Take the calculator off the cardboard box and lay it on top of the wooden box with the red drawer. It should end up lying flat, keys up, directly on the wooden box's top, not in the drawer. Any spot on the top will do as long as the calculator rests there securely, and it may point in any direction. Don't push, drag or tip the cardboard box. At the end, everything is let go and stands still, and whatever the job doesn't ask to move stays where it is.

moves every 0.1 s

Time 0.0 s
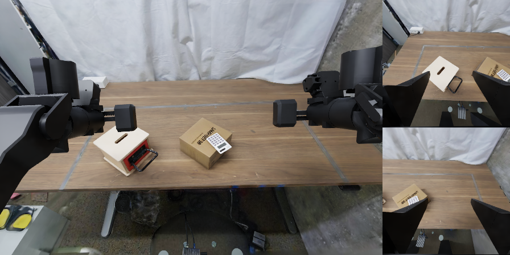C546 R569580340500562578600498502087 L441581338498564577600499504087

R492505506500497500500
R484510512501494500500
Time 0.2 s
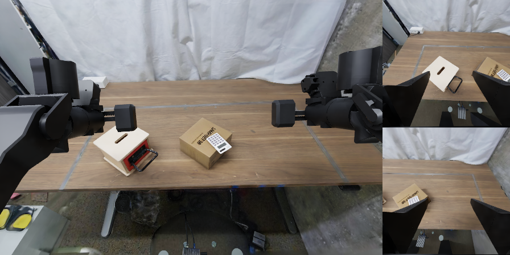C546 R567581342498562578600498504086 L441581338498564577600499504087

R471521520501489500500
R461528525501485501500
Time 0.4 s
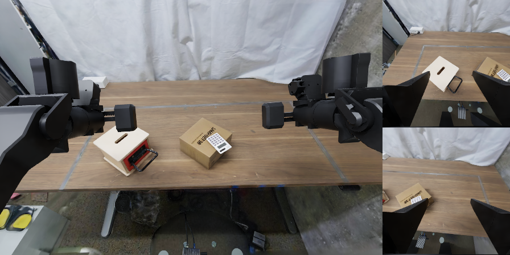C546 R561585346491562578599498512086 L441581338498564577600499504087

R454534524501483501500
R452535521502483501500
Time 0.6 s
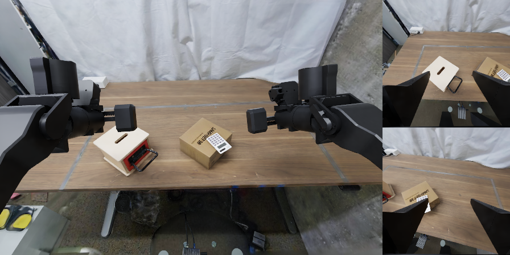C546 R551593351481561577597499524086 L441581338498564577600499504087

R452537517502484501500
R451537514502484501500
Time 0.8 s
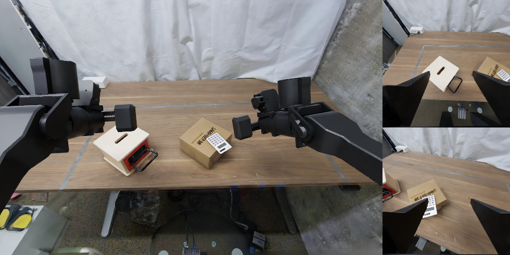C546 R542601354472560575594500535086 L441581338498564577600499504087

R452540509502484501500
R453542505502484501500
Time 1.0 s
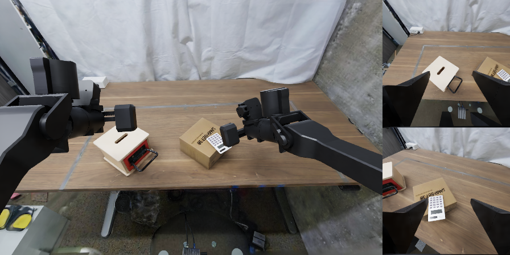C546 R532609355463559572589500545086 L441581338498564576600499504087

R461540503501488500500
R469536502501491500500
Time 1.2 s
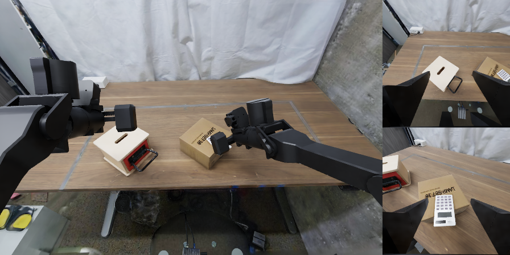C546 R524617355458559569585500552086 L441581338498564576600499504087

R481526502501495500500
R489521503500497500500
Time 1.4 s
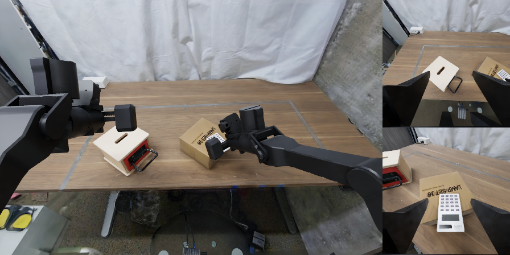C546 R521622356455558568584500555086 L441581338498564576600499504087

R495509502
R498503501
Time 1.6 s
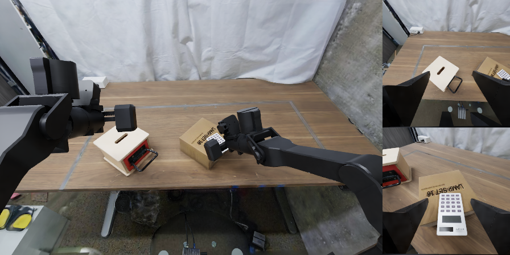C546 R520624356455558567583500556086 L441581338498564576600499504087

hold
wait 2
R502504498
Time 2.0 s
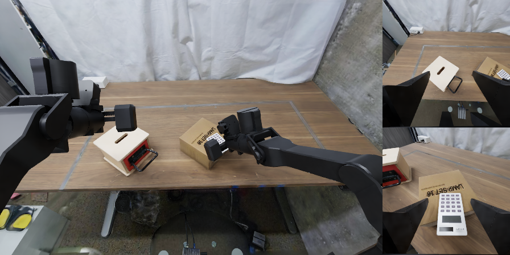C546 R520624356455558567583500556086 L441581338498564576600499504087

R504510496501500500500
R503512496
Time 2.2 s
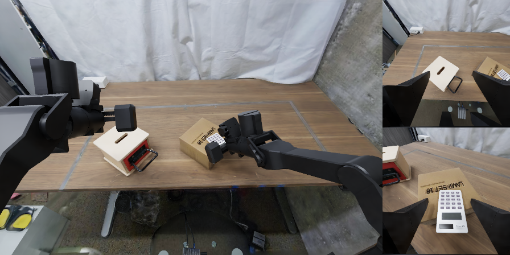C546 R521626355455558568583500556086 L441581338498564576600499504087

R501509498
R500505499
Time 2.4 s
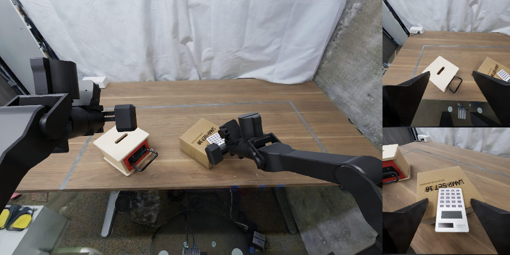C546 R521628355455558568583500556086 L441581338498564576600499504087

hold
hold
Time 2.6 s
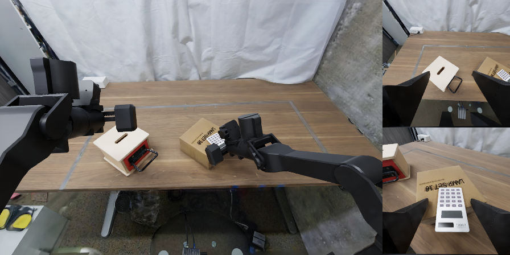C546 R521628355455558568583500556086 L441581338498564576600499504087

hold
R501500500500500500460
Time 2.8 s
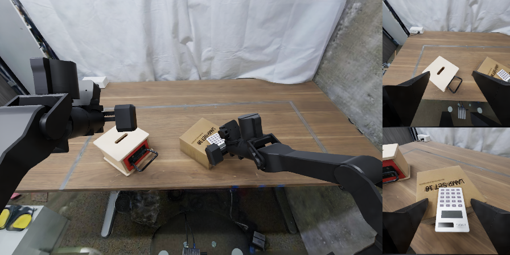C546 R521628355455558568583500556079 L441581338498564576600499504087

R500501500500500500460
R500500500500500500460
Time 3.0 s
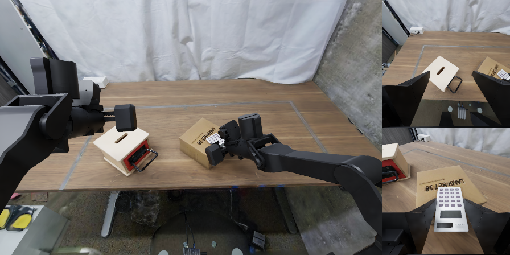C546 R521628355455558568583500556051 L441581338498564576600499504087

R500500500500500500460
R500500500500500500460
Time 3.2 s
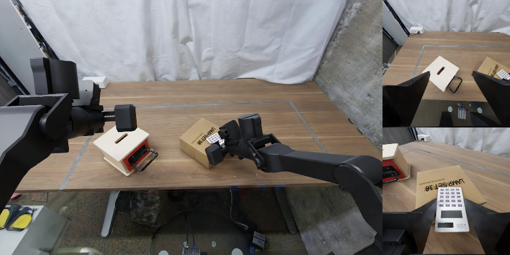C546 R521628355455558568583500556050 L441581338498564576600499504087

R500500500500500500460
R500500500500500500460
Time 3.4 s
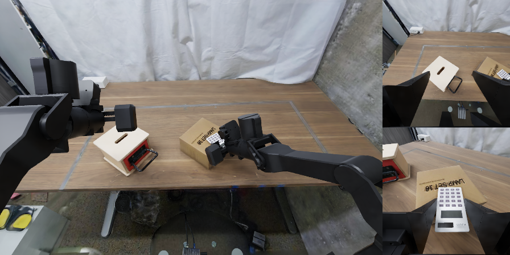C546 R521628355455558568583500556050 L441581338498564576600499504087

R500494500
R500488500
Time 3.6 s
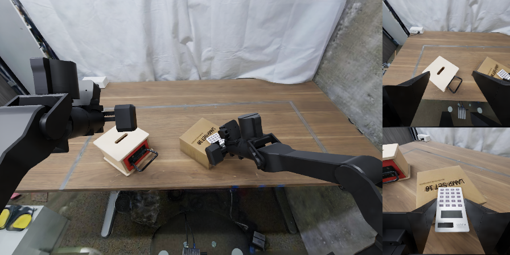C546 R521627355455558568583500556050 L441581338498564576600499504087

R500480501
R500476500
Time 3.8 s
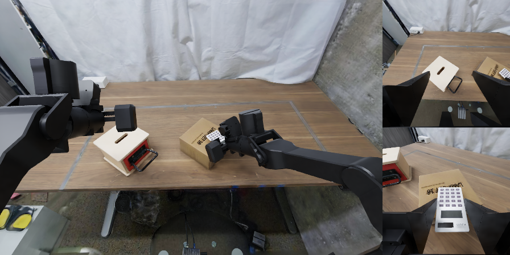C546 R521623355455558568583500556050 L441581338498564576600499504087

R500479500
R501484499
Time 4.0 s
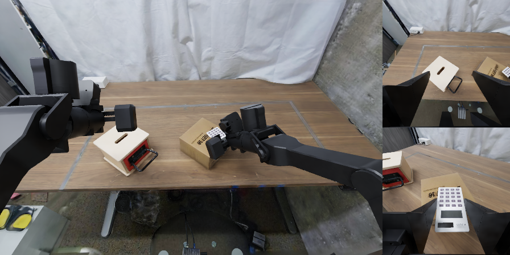C546 R521619355455558568583500556050 L441581338498564576600499504087

R501491499
R500496500
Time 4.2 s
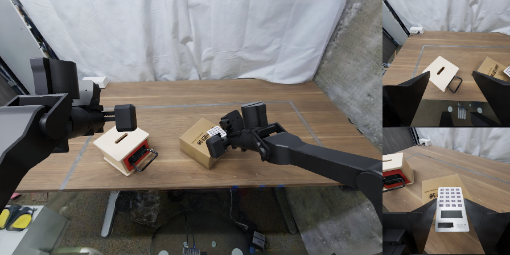C546 R521618355455558568583500556050 L441581338498564576600499504087

hold
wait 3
R490495505 L496492501500499500500
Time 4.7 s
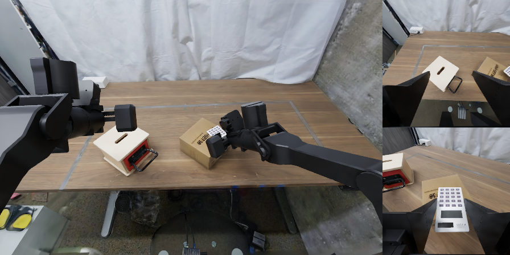C546 R521618355455558568583500556050 L441581338498564576600499504087

R481493510500498500490 L492485502500498500500
R464488517501496500490 L487475502501496500500
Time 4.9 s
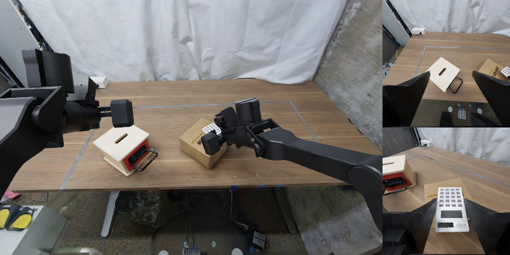C546 R515616358453558567582499557050 L439577338496564576600499507087

R453486522501495500490 L484471502500495500500
R442485521501495501490 L482469501500494500500
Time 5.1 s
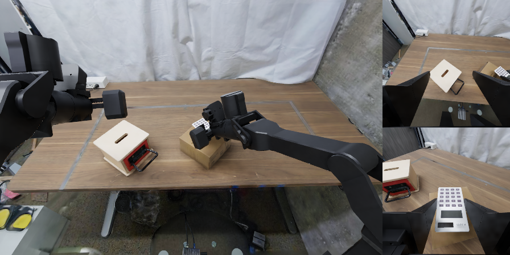C546 R505613362451557566580499561050 L436571339493564576599499510087

R440487519500495501490 L483470500500494500500
R438490515500495501490 L482470498500494500500
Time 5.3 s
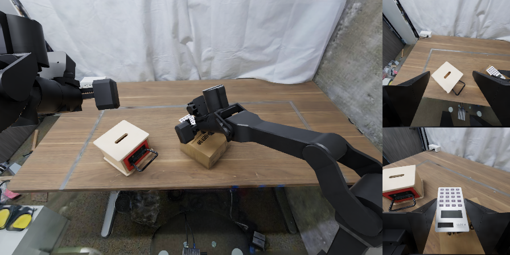C546 R493611366448557564577499563050 L432565339490564576599498514087

R437491510501495501490 L481470496500494500500
R436493505501495501490 L482471494500495500500
